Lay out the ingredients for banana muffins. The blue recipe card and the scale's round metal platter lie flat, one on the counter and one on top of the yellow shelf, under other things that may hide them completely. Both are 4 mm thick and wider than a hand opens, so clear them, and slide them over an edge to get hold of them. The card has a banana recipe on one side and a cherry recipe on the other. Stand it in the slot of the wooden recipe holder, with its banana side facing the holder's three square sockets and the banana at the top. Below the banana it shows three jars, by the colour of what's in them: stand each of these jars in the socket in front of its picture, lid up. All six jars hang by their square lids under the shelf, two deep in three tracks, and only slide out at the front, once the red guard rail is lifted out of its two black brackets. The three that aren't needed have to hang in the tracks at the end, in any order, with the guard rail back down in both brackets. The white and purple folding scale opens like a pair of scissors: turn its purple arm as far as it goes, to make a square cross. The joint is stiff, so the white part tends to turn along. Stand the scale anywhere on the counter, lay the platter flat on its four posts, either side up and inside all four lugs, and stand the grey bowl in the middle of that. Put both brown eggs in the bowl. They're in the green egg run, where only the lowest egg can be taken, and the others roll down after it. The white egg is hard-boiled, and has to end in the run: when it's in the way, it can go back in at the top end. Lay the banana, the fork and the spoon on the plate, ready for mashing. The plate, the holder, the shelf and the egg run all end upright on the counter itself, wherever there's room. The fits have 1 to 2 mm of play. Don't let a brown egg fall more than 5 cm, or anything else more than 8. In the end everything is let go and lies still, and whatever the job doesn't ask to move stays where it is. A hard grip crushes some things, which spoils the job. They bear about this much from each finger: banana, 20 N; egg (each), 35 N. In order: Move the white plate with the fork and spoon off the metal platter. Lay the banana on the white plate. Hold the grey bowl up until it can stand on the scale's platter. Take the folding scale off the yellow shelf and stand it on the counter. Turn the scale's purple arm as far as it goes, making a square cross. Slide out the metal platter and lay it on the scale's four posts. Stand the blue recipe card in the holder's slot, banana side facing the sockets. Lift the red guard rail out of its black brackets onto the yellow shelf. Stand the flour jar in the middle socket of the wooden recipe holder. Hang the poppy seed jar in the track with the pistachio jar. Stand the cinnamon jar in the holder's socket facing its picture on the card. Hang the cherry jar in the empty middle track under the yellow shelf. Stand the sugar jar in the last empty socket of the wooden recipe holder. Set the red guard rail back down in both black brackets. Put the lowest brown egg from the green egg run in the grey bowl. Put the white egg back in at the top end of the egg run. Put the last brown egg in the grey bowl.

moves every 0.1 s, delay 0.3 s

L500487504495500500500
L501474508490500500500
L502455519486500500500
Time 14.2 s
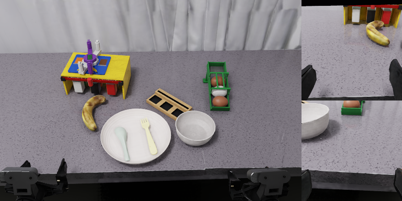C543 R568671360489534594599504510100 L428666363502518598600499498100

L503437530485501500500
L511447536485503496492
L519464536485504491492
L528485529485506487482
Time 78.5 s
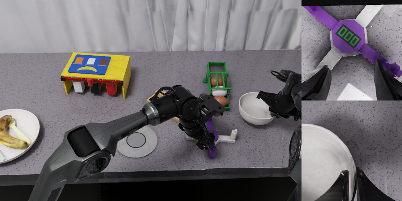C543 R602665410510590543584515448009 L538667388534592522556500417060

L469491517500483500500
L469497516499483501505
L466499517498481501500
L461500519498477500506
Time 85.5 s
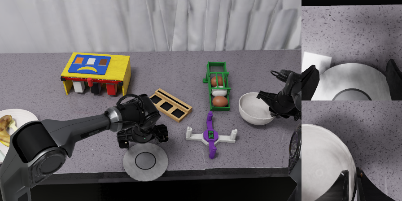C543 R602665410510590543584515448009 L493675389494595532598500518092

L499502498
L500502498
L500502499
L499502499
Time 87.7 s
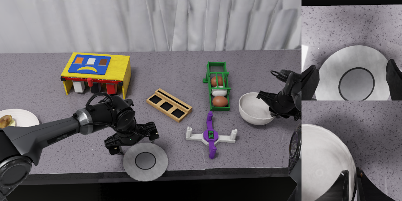C543 R602665410510590543584515448009 L489670381516594529594476526092

L500487489505489473496
L500486490506488472500
L501486491506488472500
L501486493506487472500
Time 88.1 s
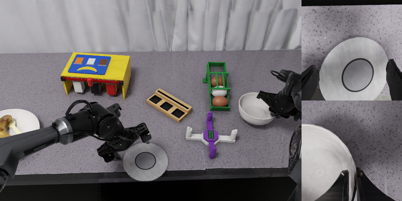C543 R602665410510590543584515448009 L487668377530590533586460532091

L502486494507487472500
L502487495508487473500
L501487496508486474500
L501488497507486474500
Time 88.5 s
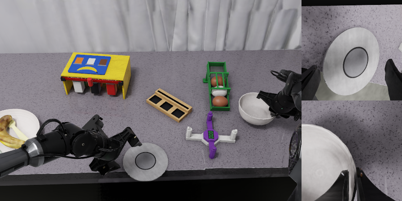C543 R602665410510590543584515448009 L483666370549577542566436540089

L501488496507486473495
L501488495507487473495
L500488493507487473495
L499488491507487473500
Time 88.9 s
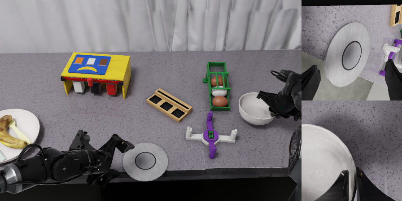C543 R602665410510590543584515448009 L481666365559561553544421543087

L502493492507487477500
L504498495506486481500
L510507501507484492495
L514512505508484501495
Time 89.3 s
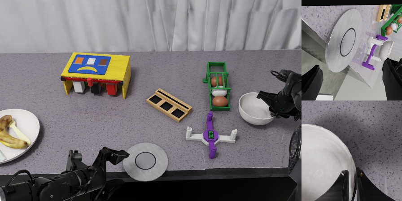C543 R602665410510590543584515448009 L482665357569543559517412543082

L512510508509486504500
L512507509511488506500
L513503509512489506500
L512502508512490505500
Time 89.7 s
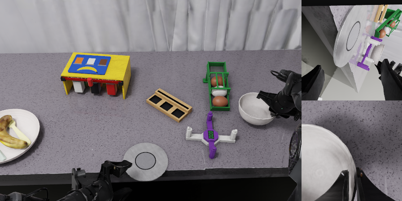C543 R602665410510590543584515448009 L486670355563539567509410543078

L510500508511491504500
L507498507510493503500
L506497507510494503500
L506496506510495502500
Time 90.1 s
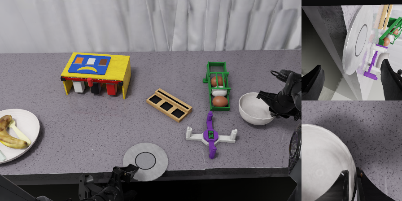C543 R602665410510590543584515448009 L490675356553540574514409539078

L506496505510496502500
L506496505510495502500
L504494506509496501500
L502492506509496500500
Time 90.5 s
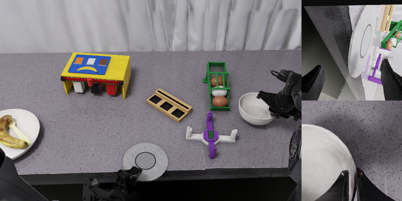C543 R602665410510590543584515448009 L491678356549541577516409538078

L501490506509497500500
L501490506509497499500
L501489506508498499500
L501489506508498499500
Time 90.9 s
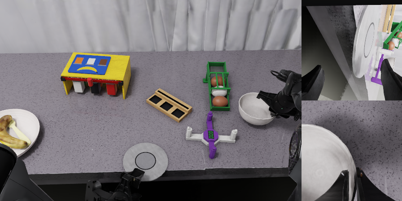C543 R602665410510590543584515448009 L492679356547541578517409537078

L501490506507498499500
L500491504506499499500
L500494503504499499500
L500496501
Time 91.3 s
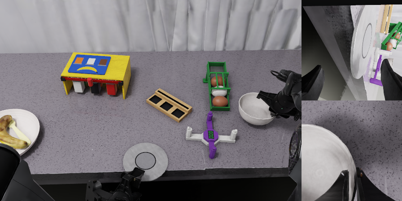C543 R602665410510590543584515448009 L492678356546538580517408535078

hold
hold
hold
hold
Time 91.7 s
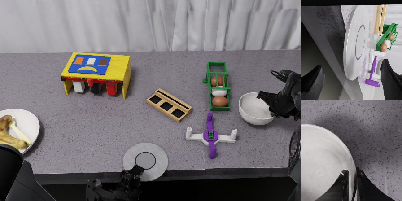C543 R602665410510590543584515448009 L492677357546535582516406531078

L504499509
L508498518
L509499522
L510501519
L509502516499500501500
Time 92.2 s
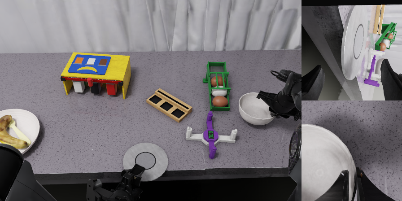C543 R602665410510590543584515448009 L493676358546534582515406530078

L508502514
L505502509
L502501505
L500497500499501500481
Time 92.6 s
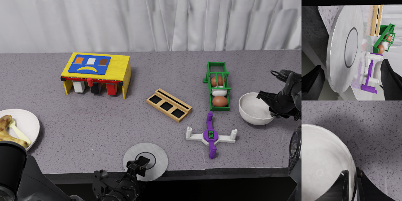C543 R602665410510590543584515448009 L496676365546533582516406530078

L499493498499501500481
L498489496499501500472
L496487496499500500481
L496486496499499500473
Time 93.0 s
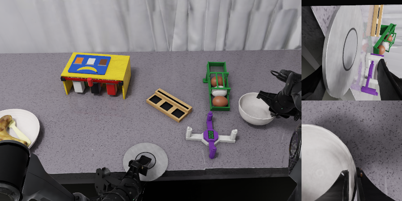C543 R602665410510590543584515448009 L497675366546534582516406529060

L496485496499499500481
L498489496499500499477
L499493496499501499485
L501496497499501499484
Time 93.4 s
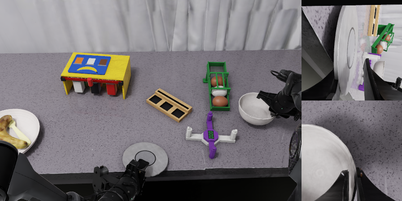C543 R602665410510590543584515448009 L496672365545534582517406530029

L501497498500501499491
L501498498
L501499498
hold
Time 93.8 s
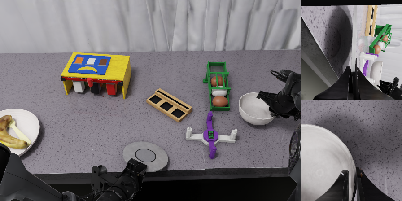C543 R602665410510590543584515448009 L496670364545534583516406530004

hold
hold
hold
hold
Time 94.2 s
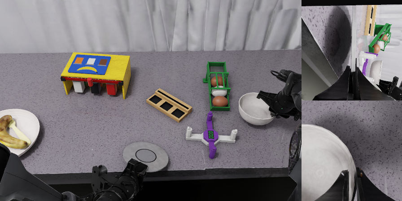C543 R602665410510590543584515448009 L496670364546534582516406530004

L506485503501503498497
L512469506502506495497
L523461513505511490497
L532458518508514486497
L538461520508517486497
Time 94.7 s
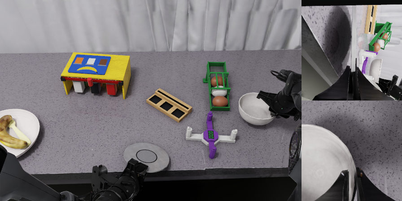C543 R602665410510590543584515448009 L497668363549534580515406531004

L541463520507518486497
L542468521505517490497
L541472522504516492497
L531477518504511494497
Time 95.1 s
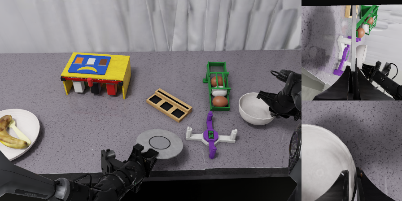C543 R602665410510590543584515448009 L506659369563524574507403525004

L530476520504511496497
L532473522503511498497
L529472521503510498497
L530474521504509499497
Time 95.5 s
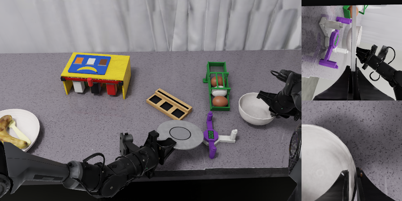C543 R602665410510590543584515448009 L519656374577521560508403523004

L529476521504507499497
L528476521503505498497
L524474518503504497497
L515473515503502495497
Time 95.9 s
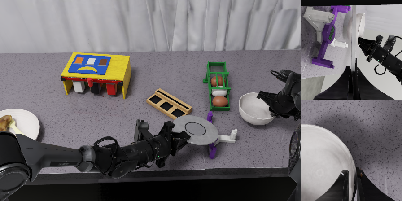C543 R602665410510590543584515448009 L529655379583526549518404520004

L512473514503501494497
L510473513502500493497
L510473513502499493497
L509472512502498493497
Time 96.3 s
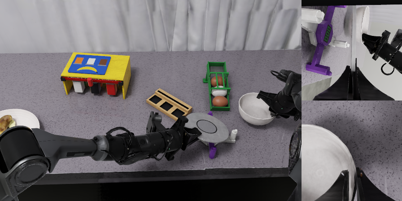C543 R602665410510590543584515448009 L536656382585529544523404518004

L508472512502498493497
L507471512502498492497
L507470512502499492497
L506470511502499492497
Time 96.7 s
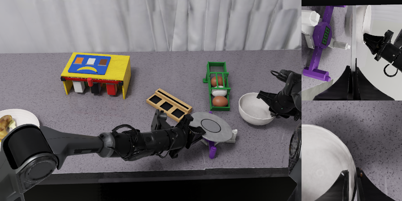C543 R602665410510590543584515448009 L539657384585530543525405518004

L504469509502498492497
L501469509502498492497
L499468508502497492497
L499468508502497491497
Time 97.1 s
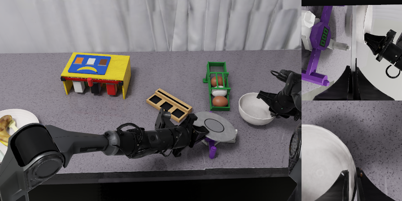C543 R602665410510590543584515448009 L542657385585531542526405517004

L499467508502497491497
L499467508502497491497
L499470506502498492497
L499476504502499494497
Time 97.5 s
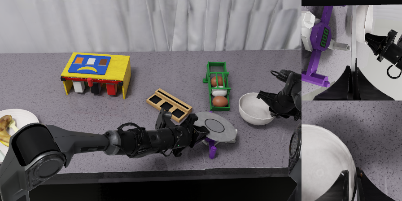C543 R602665410510590543584515448009 L542658385585531542526405517004

L500485501501500496497
L500493500
hold
hold
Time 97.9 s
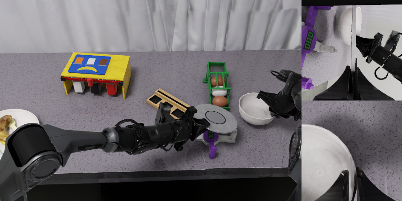C543 R602665410510590543584515448009 L542651387586526544520403516004

hold
hold
hold
hold
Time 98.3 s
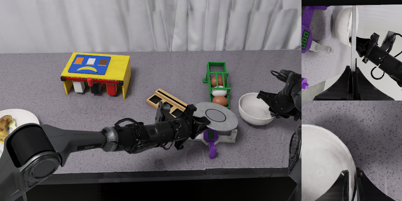C543 R602665410510590543584515448009 L542650387586525544519403517004

hold
hold
L499508500
L499516500
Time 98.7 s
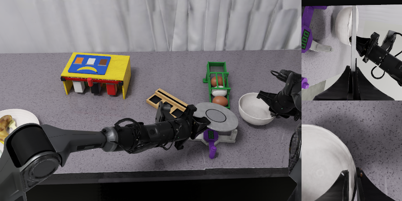C543 R602665410510590543584515448009 L542650387586525544519403517004

L498523500501500500497
L498531501
L498532502
L498529502
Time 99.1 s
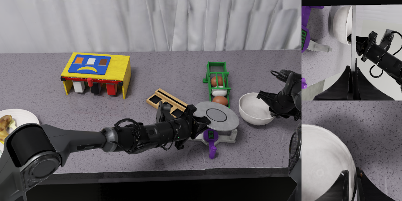C543 R602665410510590543584515448009 L542650387587522544517403515004

L498524501
L499521500
L499519500
L499518500
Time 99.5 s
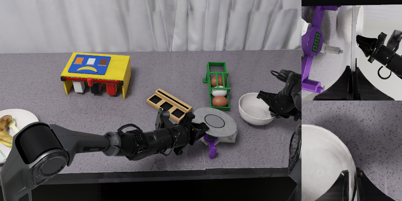C543 R602665410510590543584515448009 L541657387587522544518403515004

L499515500
L499513500
L499511501
L500510501
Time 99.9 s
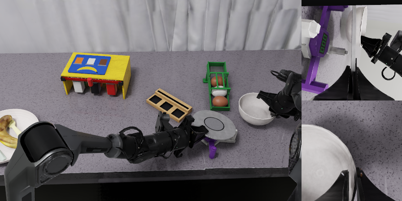C543 R602665410510590543584515448009 L542660387587522544517403515004

L501509502
L502508503
L502507503
L501506502
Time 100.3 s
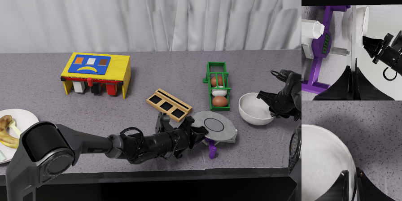C543 R602665410510590543584515448009 L542661387587523544518403515004

L501506502499499501514
L501506502499499501514
L502506503499499501528
L501508503499499501519
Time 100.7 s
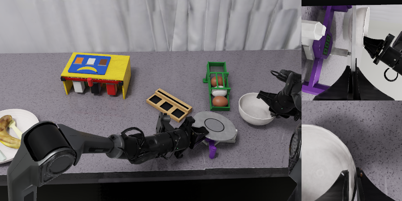C543 R602665410510590543584515448009 L542661388587523544518403515007

L501507502499499501526
L501506502499499501518
L502505502499500501526
L502506502499500501518
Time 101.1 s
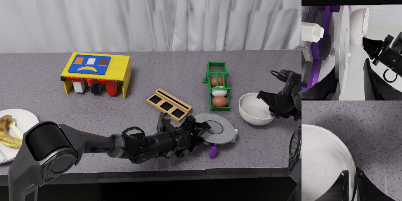C543 R602665410510590543584515448009 L543661388587522544517403515038

L501506501499500502509
L500507500
L500507500
L499507499
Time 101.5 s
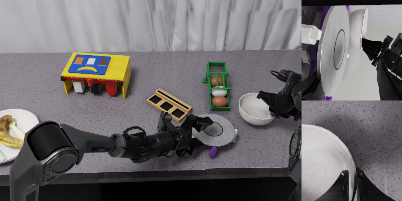C543 R602665410510590543584515448008 L543661389587522545517403515068

L499507499
L499507500
L499506500
L499505500
L500502500
L500501500
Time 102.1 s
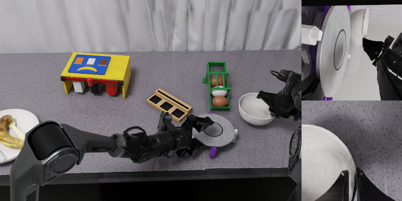C543 R602665410510590543584515448008 L543661389587522544517403515068

hold
R492487498500498501492 L488502493
R485474495500495501492 L477502486
R484473495500495501492 L476502485
R472464491500491502492 L471484486502499500500
R461457486499487503492 L466467487503498500500
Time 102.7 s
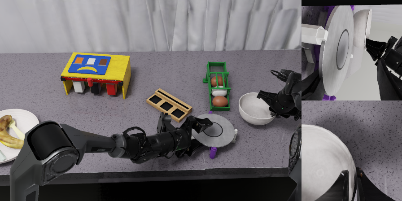C543 R601663410510590543585515449008 L541663387586524544519403516068

R454466482498485502492 L465466500505495503500
R453479481498485502492 L469476512507493506500
R454492481497486501492 L471487521508492508500
R467500486497490501492 L479497516506494508500
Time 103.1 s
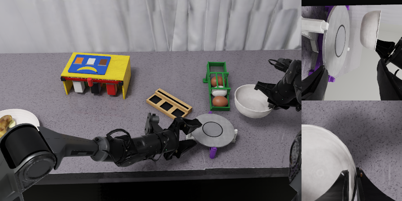C543 R592649406504589545590517459008 L531653384586522547518402513068

R467508486498490501492 L479496518505493508500
R464513486498490501492 L478493521506492508500
R458515486499488501492 L475488526508491509500
R469511492499491501492 L481490520506493506500
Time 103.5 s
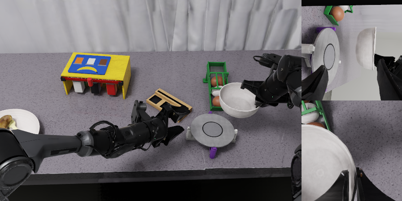C543 R580645401498590545594517470008 L523648390580524555524403507068

R475514493499493501493 L480492521506493508500
R476518492499494501492 L476493524506493510500
R474521491498493501492 L474492526507492511500
R482516495498495501492 L471493529506491512500
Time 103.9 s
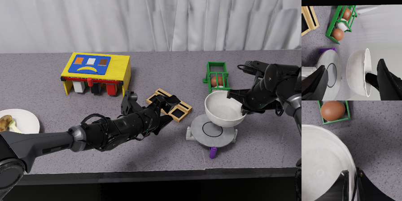C543 R570648397493590544597517481008 L517644396574525562530405502068

R491510499 L471495529506492514500
R496507501 L471497529505492513500
R497506501 L470500529504492514496
R497507501 L469501530503492515500
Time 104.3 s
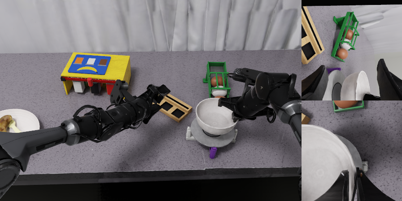C543 R563651394490590542598517487008 L508641405565528570541409499068

R497507501 L470503529502493515500
R497506501 L470505530501493515500
R498505501 L469509531500494516500
R499504501 L468511533500494517500
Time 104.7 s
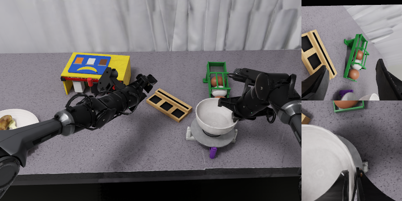C543 R563652395490590543598517487008 L497638414554533577553415499065

R499504500 L479511523499496513500
R499503500 L479510522498497512500
L476509525498496512500
L471509530498496514500
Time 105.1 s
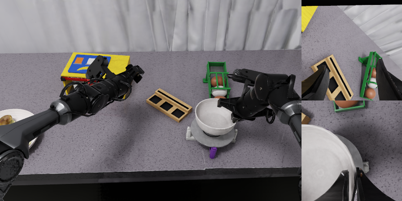C543 R563652395489590542598517488008 L487638424543538582565424502065

L478509522498497511500
L478509522497498511500
L475508525497497511500
L470507529497497513500
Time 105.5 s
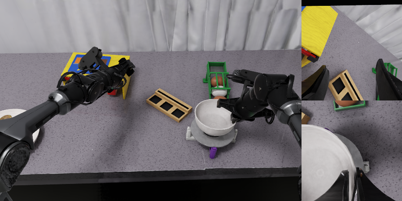C543 R563653395489590542598518487008 L479638432534543584573432506065

L477507521497498510500
L478507521497499510495
L475507524496499510495
L471506528496499512500
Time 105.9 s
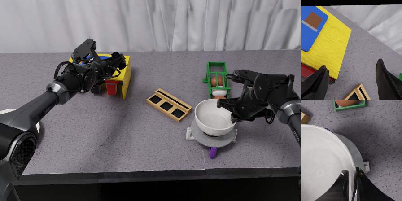C543 R563653395489590542598518487008 L470638440526548584580440509065

L478506520497499509500
L478505519497500509500
L475504522497501509500
L471503527497501510500
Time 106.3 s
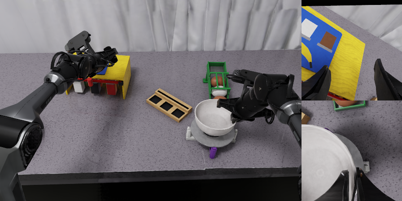C543 R563653395489590542598518487008 L461639449519553583586450513061

L467505529497501511500
L468507528497502511500
L468507527497503511500
L479504517498502507500
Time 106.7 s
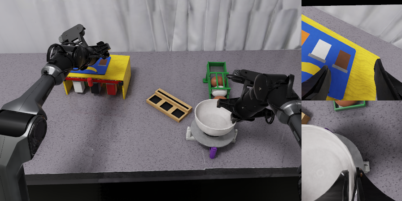C543 R563653395489590542598518487008 L452640458514556581590459513061

L480504516498503506500
L480503517499503506500
L481503518499504507500
L481502515499503506500
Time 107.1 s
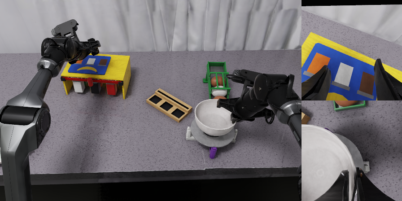C543 R563653395489590542598518487008 L443643466510559580594468513061

L487500509500502504500
L491498507500502503500
L493496506501502502500
L494496505501502502500
